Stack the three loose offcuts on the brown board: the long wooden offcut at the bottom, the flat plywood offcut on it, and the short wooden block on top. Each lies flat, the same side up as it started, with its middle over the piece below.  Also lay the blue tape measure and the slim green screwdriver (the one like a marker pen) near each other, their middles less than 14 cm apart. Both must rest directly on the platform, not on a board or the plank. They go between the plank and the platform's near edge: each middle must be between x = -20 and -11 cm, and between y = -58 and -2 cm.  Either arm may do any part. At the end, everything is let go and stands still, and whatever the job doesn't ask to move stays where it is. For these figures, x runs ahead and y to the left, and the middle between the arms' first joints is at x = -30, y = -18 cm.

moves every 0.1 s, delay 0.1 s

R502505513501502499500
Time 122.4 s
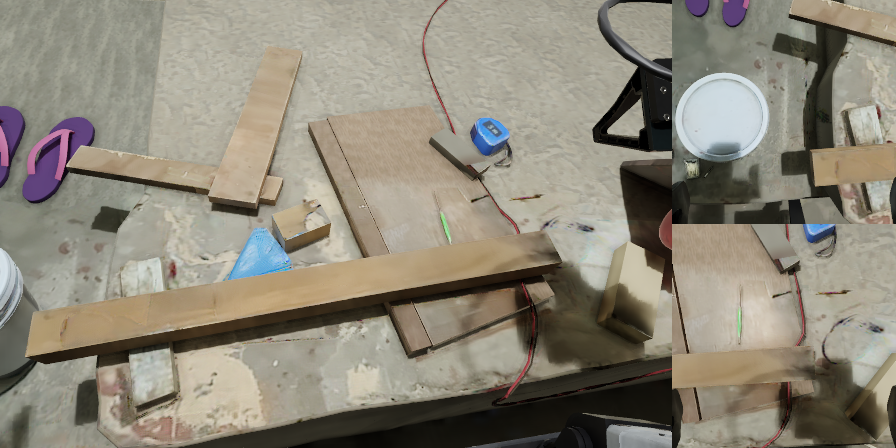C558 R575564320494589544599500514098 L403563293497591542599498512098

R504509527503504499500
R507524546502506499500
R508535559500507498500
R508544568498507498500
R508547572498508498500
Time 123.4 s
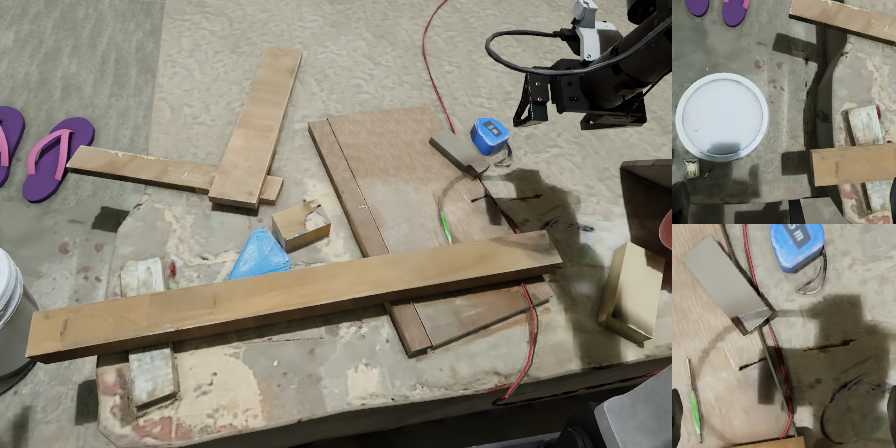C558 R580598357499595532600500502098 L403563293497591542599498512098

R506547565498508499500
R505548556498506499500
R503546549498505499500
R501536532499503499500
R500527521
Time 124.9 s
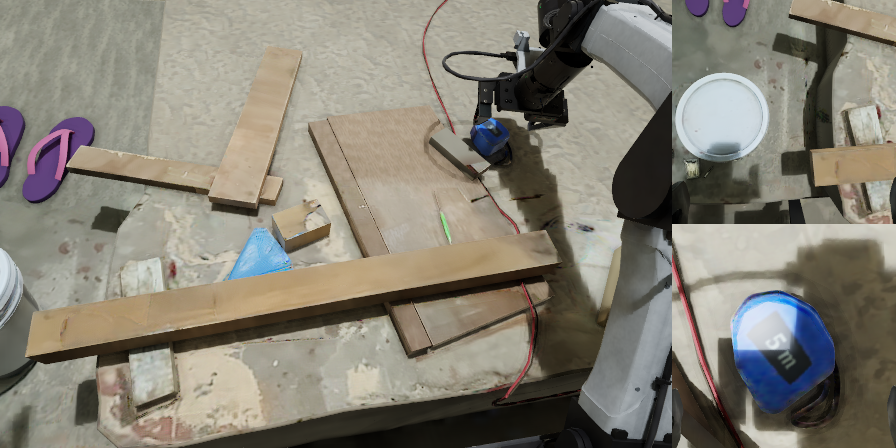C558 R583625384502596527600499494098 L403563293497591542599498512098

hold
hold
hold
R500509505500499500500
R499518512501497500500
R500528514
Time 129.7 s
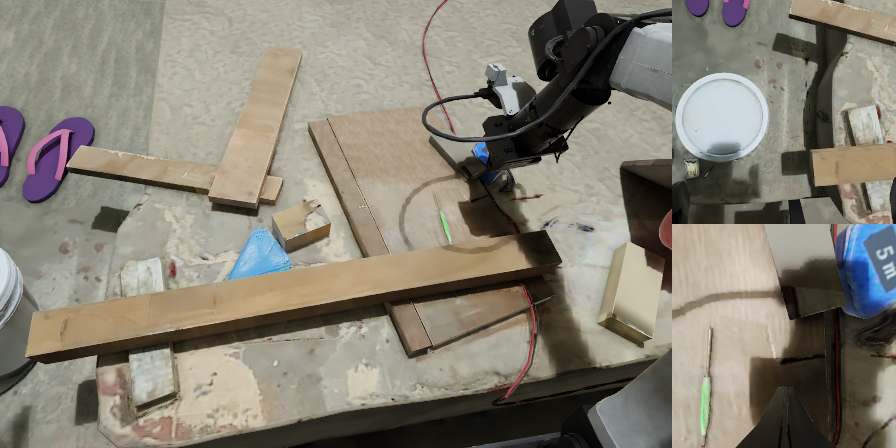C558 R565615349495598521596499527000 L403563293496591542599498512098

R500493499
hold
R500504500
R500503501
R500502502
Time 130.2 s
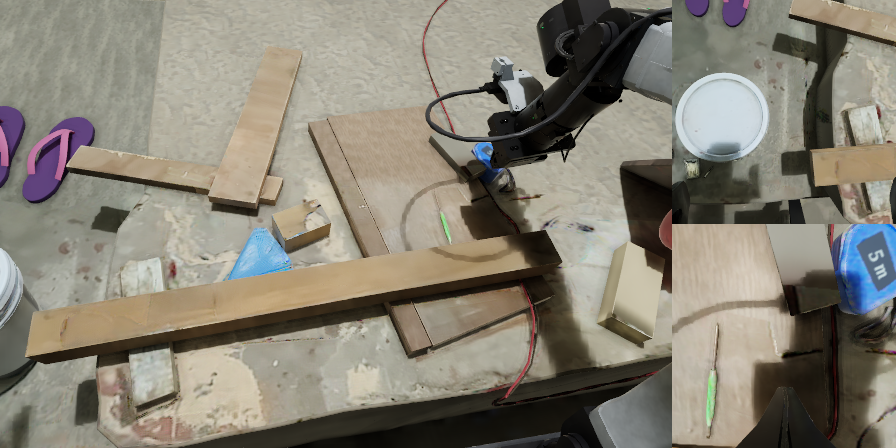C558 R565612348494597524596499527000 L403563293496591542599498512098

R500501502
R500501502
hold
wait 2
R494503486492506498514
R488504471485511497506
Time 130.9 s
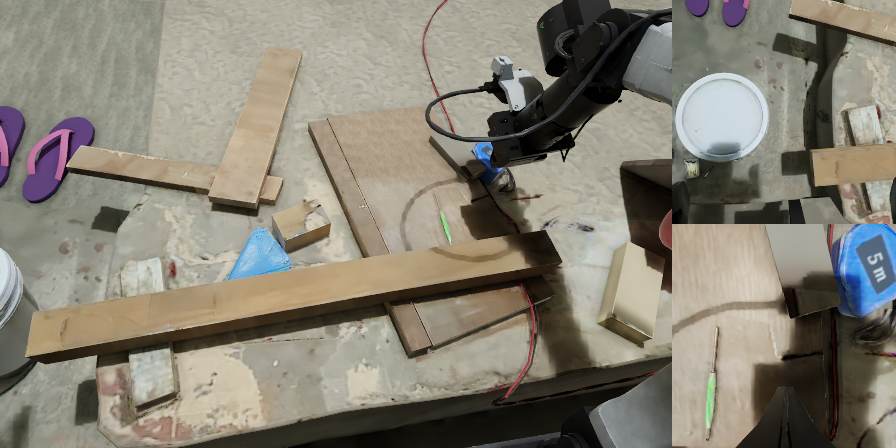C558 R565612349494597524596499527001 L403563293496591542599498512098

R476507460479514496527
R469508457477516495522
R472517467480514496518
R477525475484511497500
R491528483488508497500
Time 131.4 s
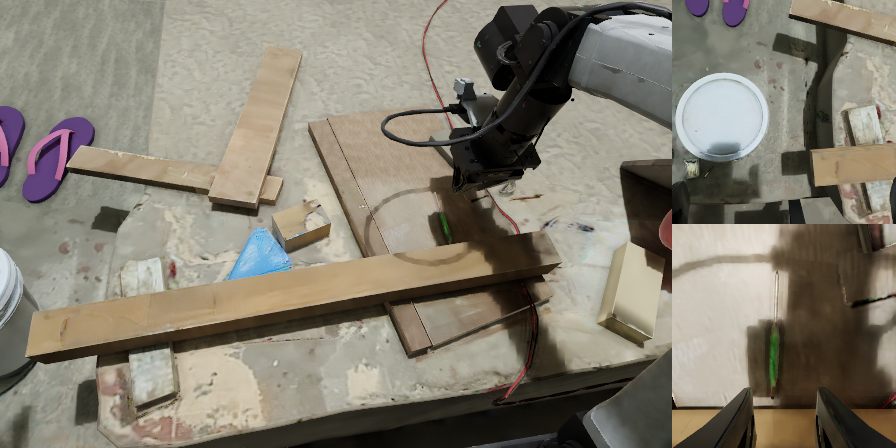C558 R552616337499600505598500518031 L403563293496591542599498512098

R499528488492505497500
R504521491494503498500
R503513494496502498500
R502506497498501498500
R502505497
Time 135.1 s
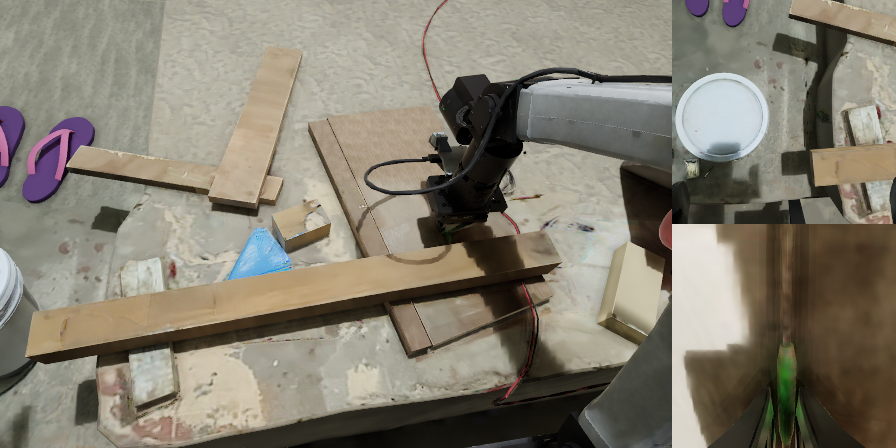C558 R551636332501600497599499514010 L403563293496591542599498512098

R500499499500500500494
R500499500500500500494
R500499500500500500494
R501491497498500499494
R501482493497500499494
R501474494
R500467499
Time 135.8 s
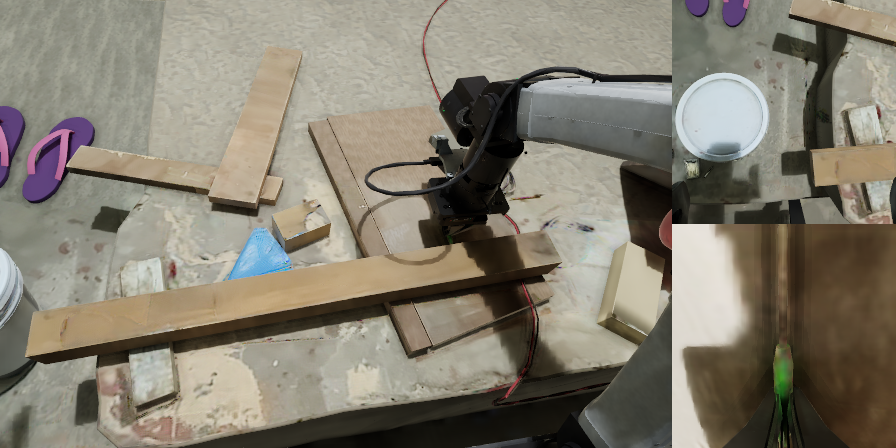C558 R552635330502600493599499514006 L403563293496591542599498512098

R499461501
R499458500501499500494
R499454498501497500494
R499452495501496500494
R494453483502488500494
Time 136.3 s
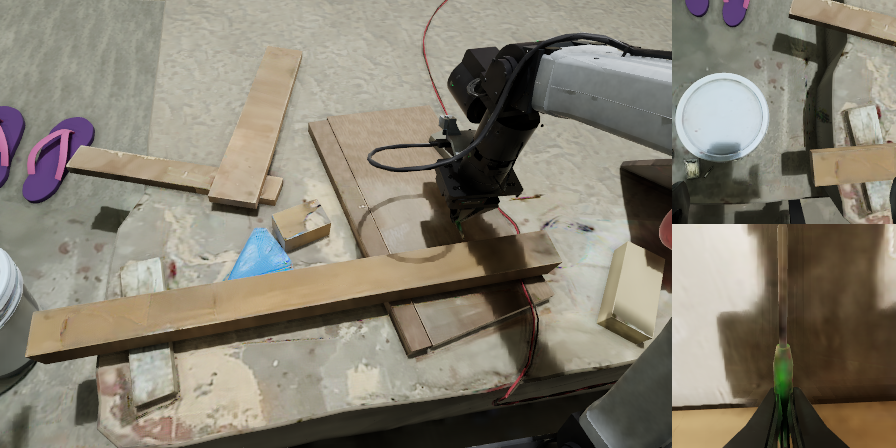C558 R552624331502600493599499515006 L403563293496591542599498512098

R490454473503482501494
R481460455503473501494
R475469441503466501494
R471485427502462501494
R469496424502461501494
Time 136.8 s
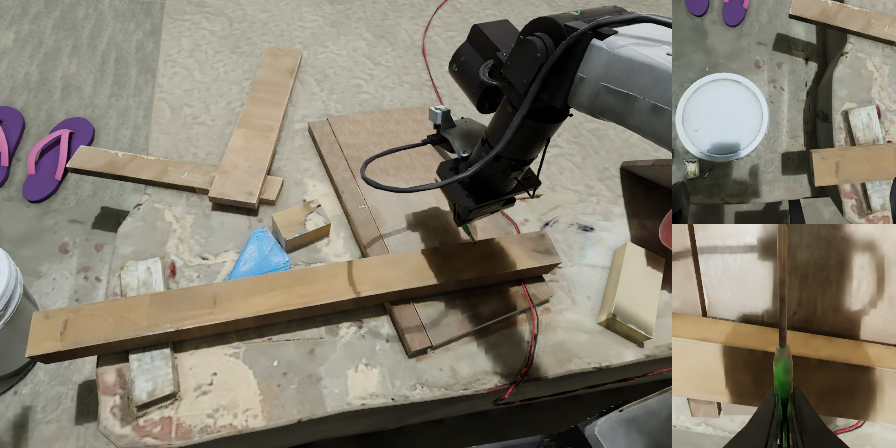C558 R545610317502600498591499542006 L403563293496591542599498512098

R466508426503462502494
R462516431505463503494
R461524446506467505494
R459529461506471506494
R460539478505477506494
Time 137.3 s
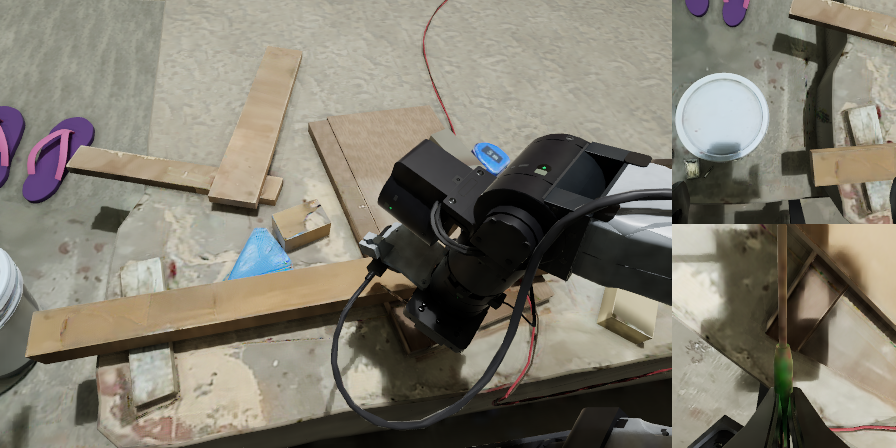C558 R532616284503600499557499582006 L403563293496591542599498512098

R459547488504480505494
R469550494503486503494
R479547498502492502494
R490533500502496502494
R496523500501498501494
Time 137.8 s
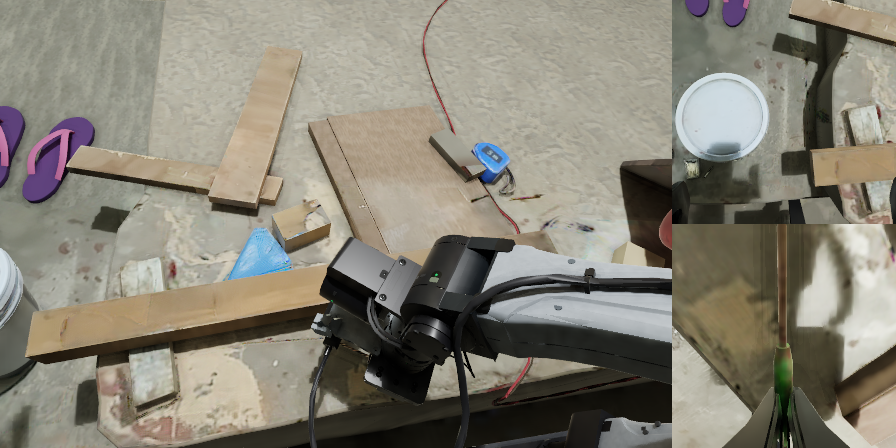C558 R525635276504600499538499592006 L403563293496591542599498512098

R496512501
R495506501
R495503502
R496502501
R497502500
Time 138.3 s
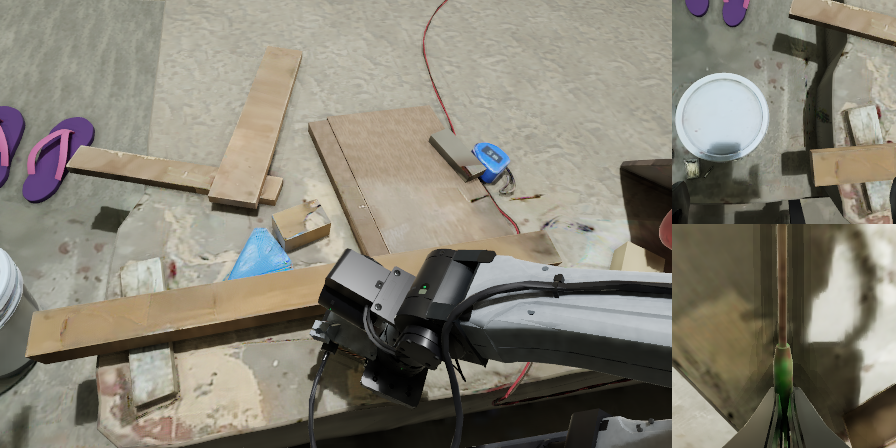C558 R524639276504600499538499593007 L403563293496591542599498512098

R498502500
R498501500
R499501500
hold
hold
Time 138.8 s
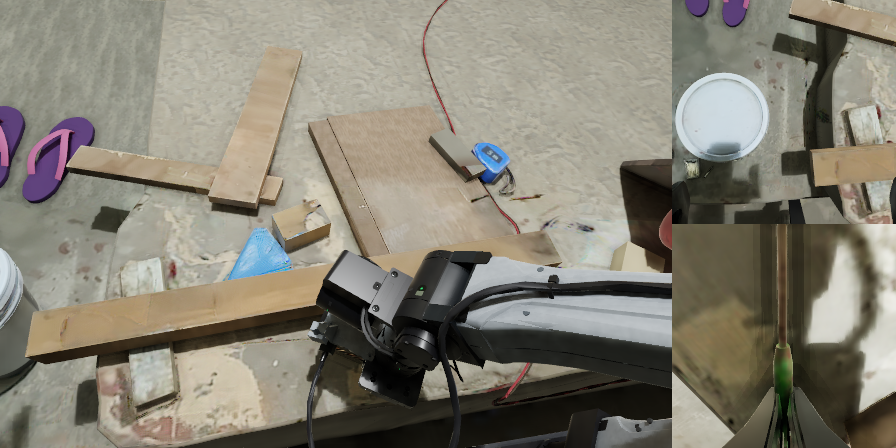C558 R524639276503600500537499593007 L403563293496591542599498512098

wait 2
R500502499
R500503499
R501503499500500500522
R501502500500501500522
R500500500500501500517
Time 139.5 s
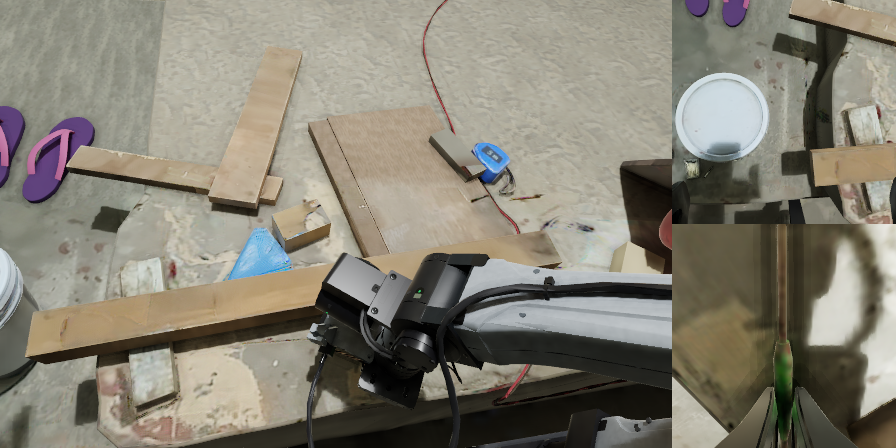C558 R524640276504600500536499593018 L403563293496591542599498512098

hold
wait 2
R505488498499503498500
R511477495497505496500
R518461497500518499506
R522447502503529504506
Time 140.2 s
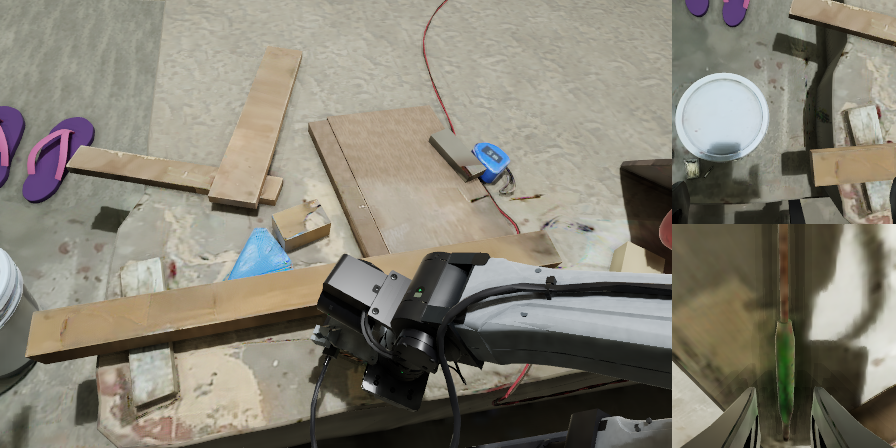C558 R526638275507600498538499592028 L403563293496591542599498512098

R537444506506537508517
R550448509507540508514
R564461511507538507523
R575473509506534505516
R576485509505530503522
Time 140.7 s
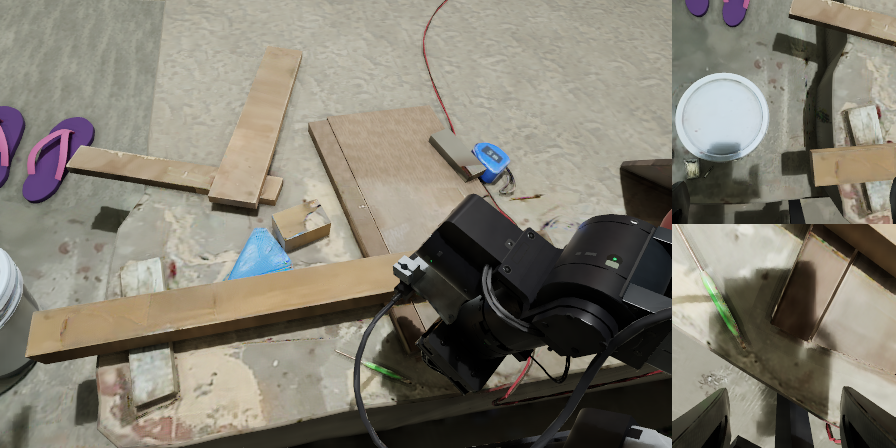C558 R540618281493599509575499566057 L403563293496591542599498512098

R570488510506526503514
R560491511507521503519
R555492513508518503512
R555493516509518503517
R557492520511520503512
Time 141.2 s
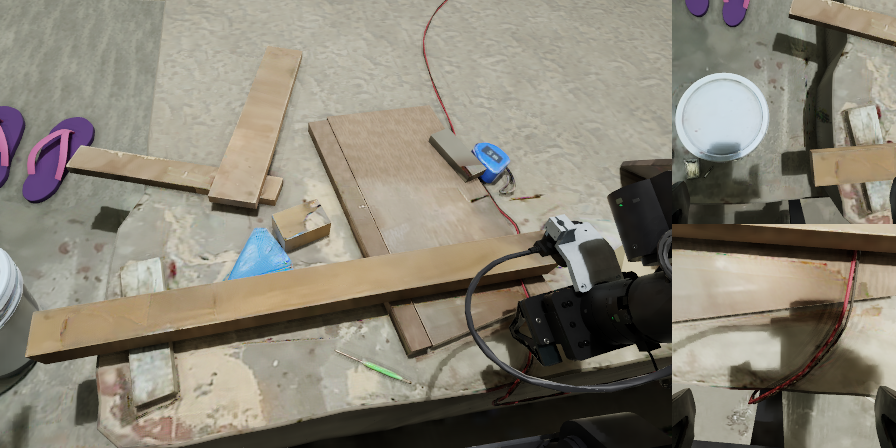C558 R571613288498598521597497524088 L403563293496591542599498512098

R567491527516525501507
R576490534519530499500
R583495539520534497500
R587499542521537494500
R576505541520532493500
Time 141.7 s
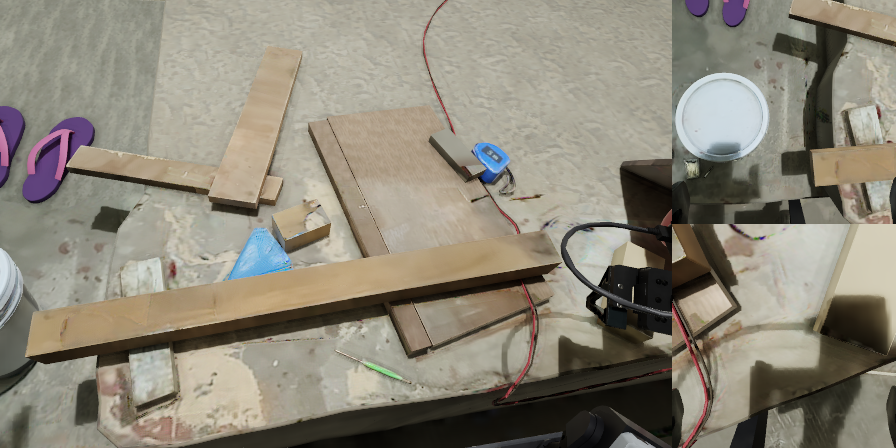C558 R601615294510595529597497475097 L403563293496591542599498512098

R566509537518529493500
R542514526511519495500
R524517517506511498500
R514508510504506498500
R510501507504504498500
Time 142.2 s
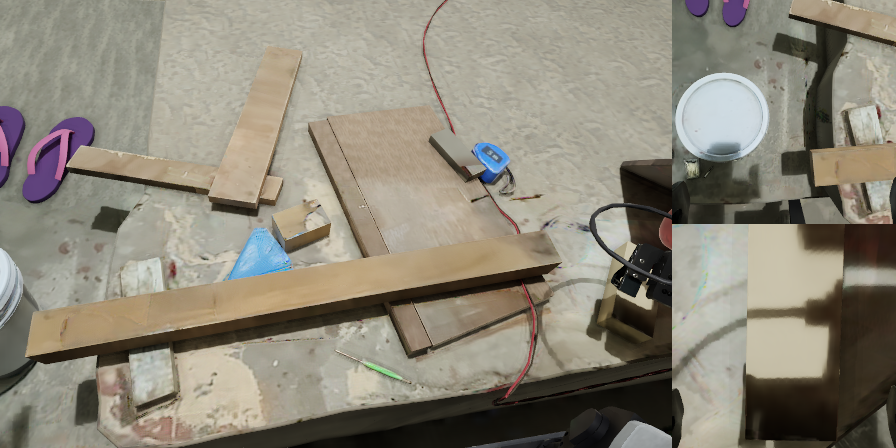C558 R618624303519593532587499451097 L403563293496591542599498512098

R509495507505503497500
R507494506505502497500
R506495505504502498500
R505496504503502498500
R504496503503501498500
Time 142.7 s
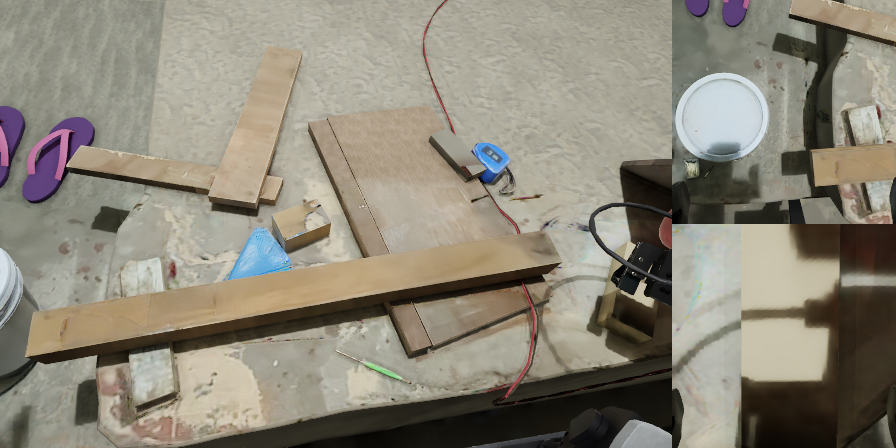C558 R619624304521592533586499450097 L403563293496591542599498512098

R503497502
R502498501
R501498500
R500497500
hold
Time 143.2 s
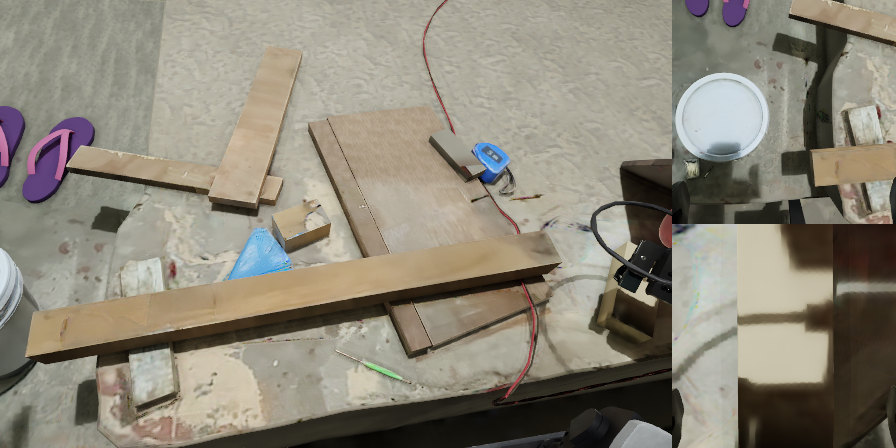C558 R620624305523591535586498449097 L403563293496591542599498512098

hold
hold
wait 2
R507508510502500499500
R515515520504501497500
R517526523503501497500
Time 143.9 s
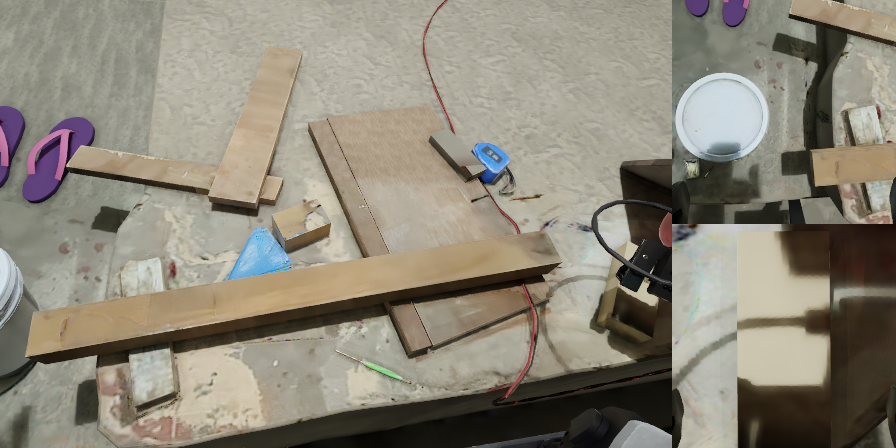C558 R621624305524590536586498448097 L403563293496591542599498512098

R515532522502501498500
R509529516500500500500
R505525512499499501500
R503515509
R502507506
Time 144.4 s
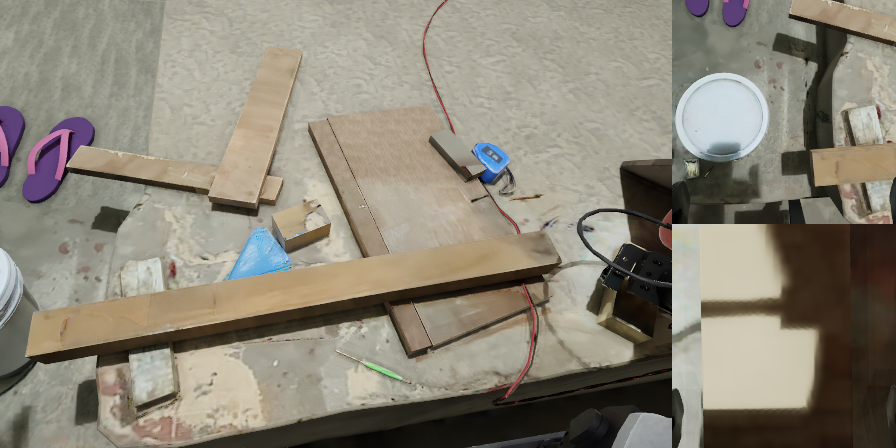C558 R625636310522591534585499448097 L403563293496591542599498512098

R501503505
R500502504
R499503503
R499503502
R499503502
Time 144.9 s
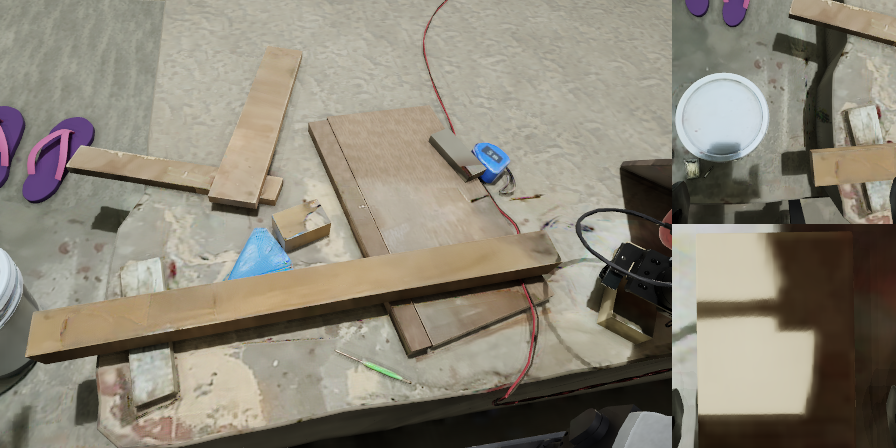C558 R625636311523591535585499448097 L403563293496591542599498512098

R499503501
hold
hold
hold
hold
R500500500500501500460
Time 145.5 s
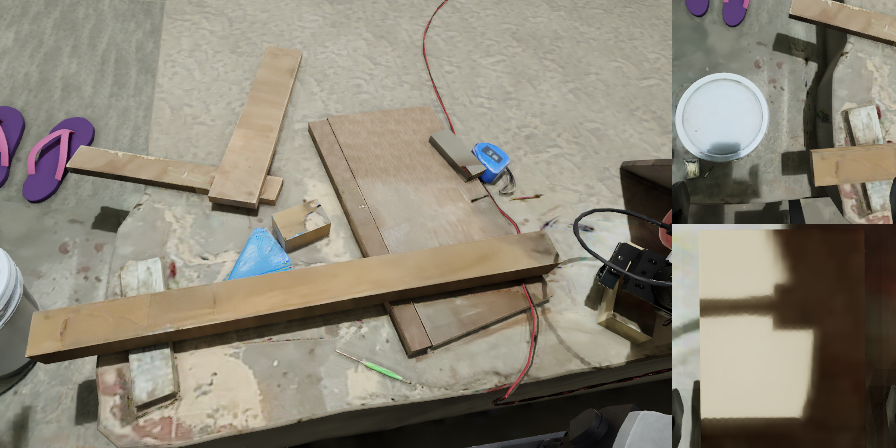C558 R625637311522591535586499448097 L403563293496591542599498512098

R500500500500500500460
R500500500500500500460
R500500500500500500460
R500500500500500499460
R500500500500500500460
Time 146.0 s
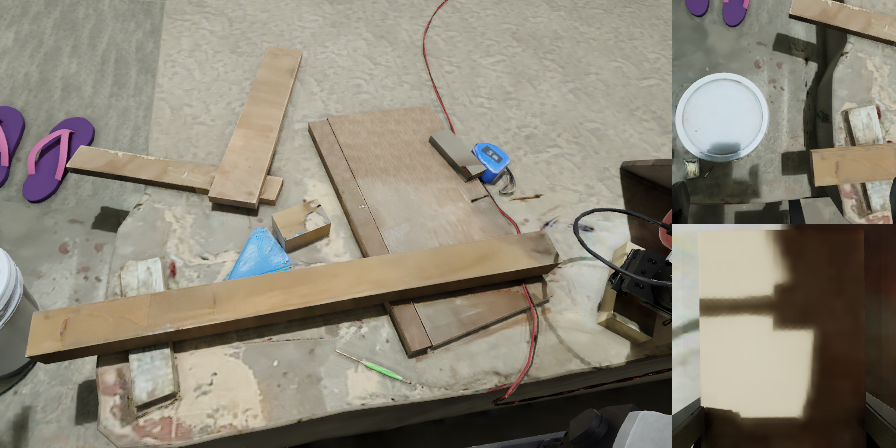C558 R625637311522591535585499448059 L403563293496591542599498512098

R491494494500499500490
R482489488499497501490
R465474486499490501490
R455460488500483501490
R450446502502476500490
R446442512503473500490
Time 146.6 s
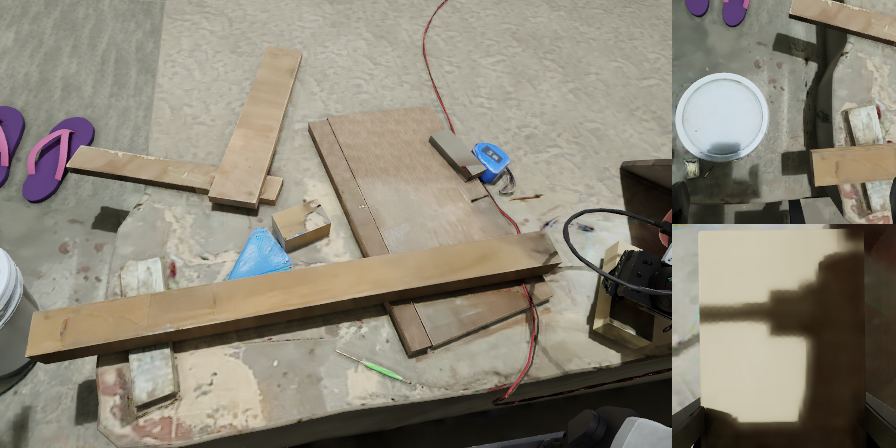C558 R615630308520591536590498456059 L403563293496591542599498512098

R443444528503471500490
R442445540504471500490
R438457546504472501490
R436468548503474501490
R433481548502475501490
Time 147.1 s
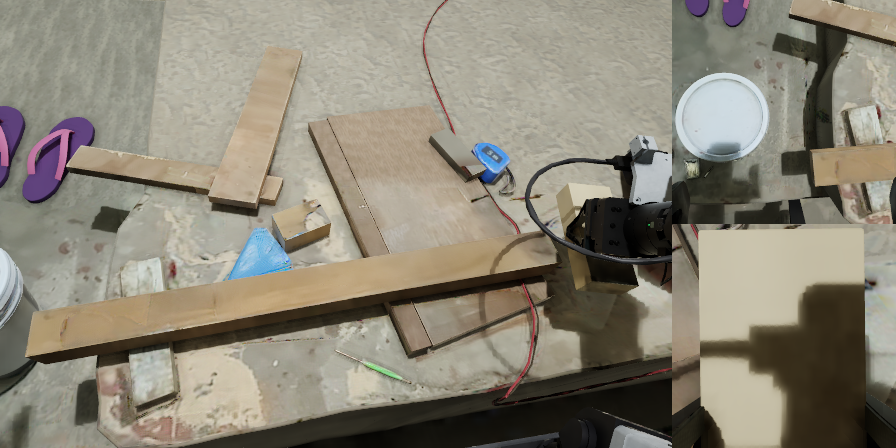C558 R591612322505589544600496495059 L403563293496591542599498512098

R433486548501476501490
R434488550503476501490
R434489552505476501490
R433496552507475501490
R432502553508474502490
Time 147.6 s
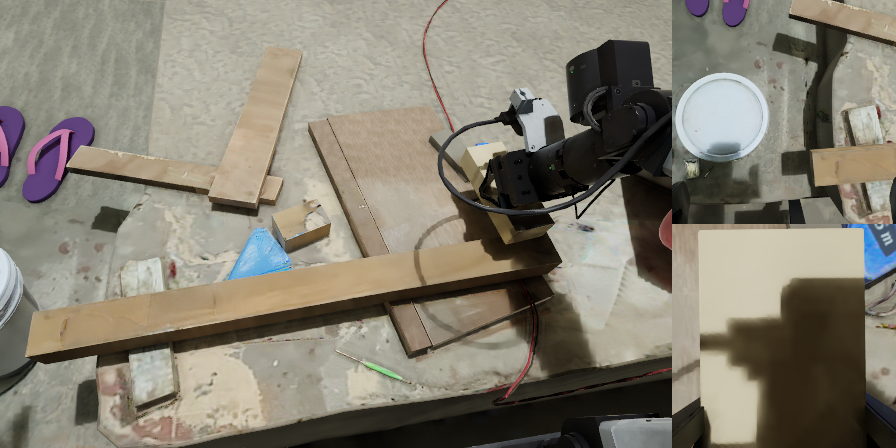C558 R562613339490592539595498530059 L403563293496591542599498512098

R438511548509476503490
R445515544509479503490
R462516532508485503490
R475515526508490504490
R486509518507495504490
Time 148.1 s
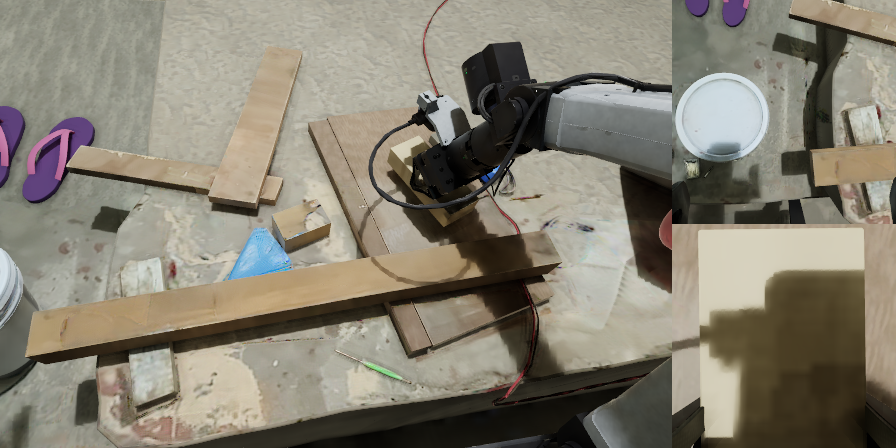C558 R542626350481592535585498553059 L403563293496591542599498512098

R492506512506497504490
R495507502501497502490
R497509496498497501490
R497505497498497501490
R497501498499497502490
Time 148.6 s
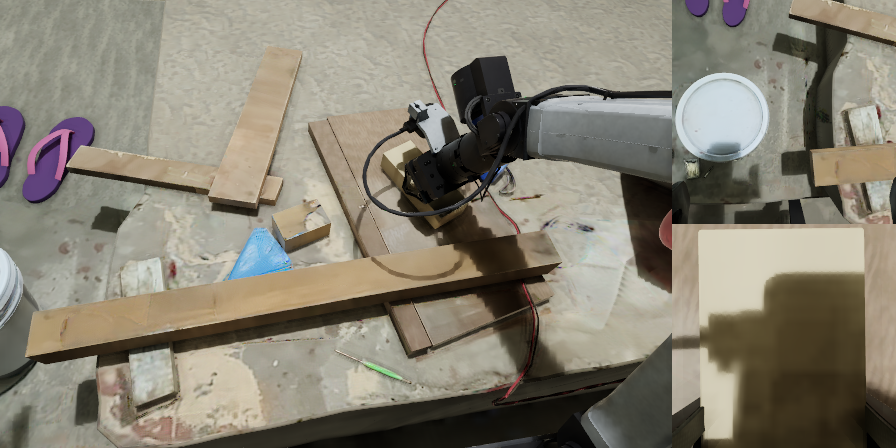C558 R541631352480591535584497554059 L403563293496591542599498512098

R496499499500498502490
R496498499500498502490
R496498499500498502490
R496498499500498502490
R496498499500498502490
R497498500
R498498500
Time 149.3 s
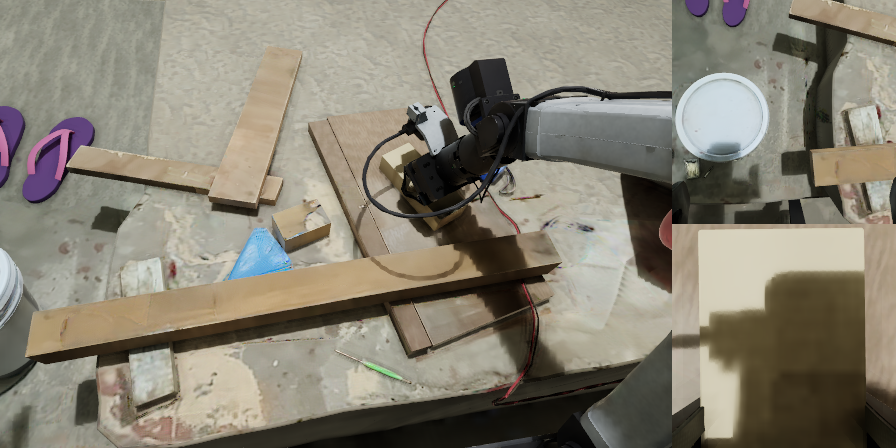C558 R541631351479591535583498555059 L403563293496591542599498512098

hold
hold
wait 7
R500500501
R500501501
R500501501501500500535
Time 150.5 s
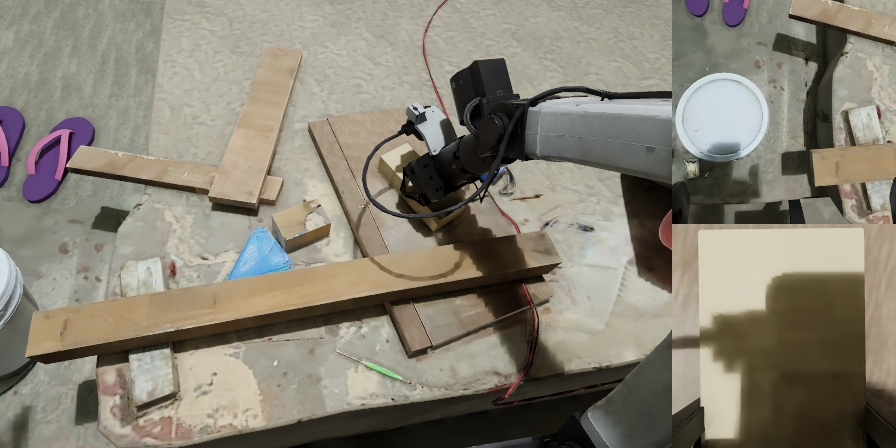C558 R540631351478591534583499556059 L403563293496591542599498512098

R500501501501500500535
R501501501501500500530
hold
R501502499
R501502499
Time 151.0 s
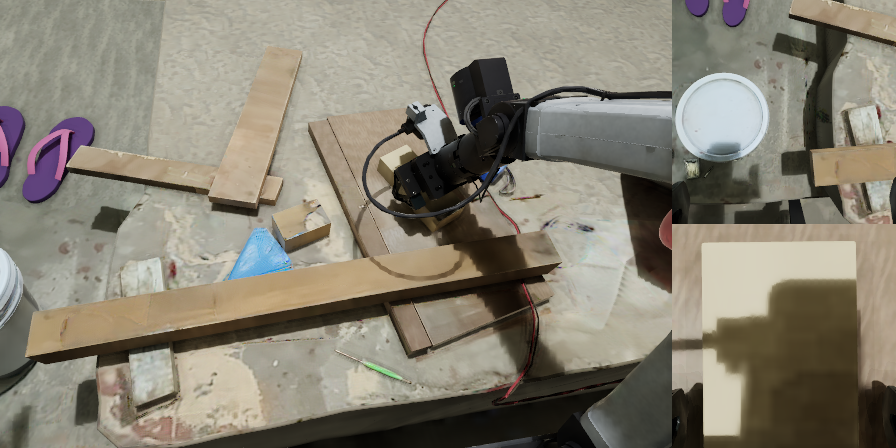C558 R540631352478591535583499556093 L403563293496591542599498512098

R501503498
R506493487496500499500
R511484476493499498500
R517470477492500497500
R520459483491500496500
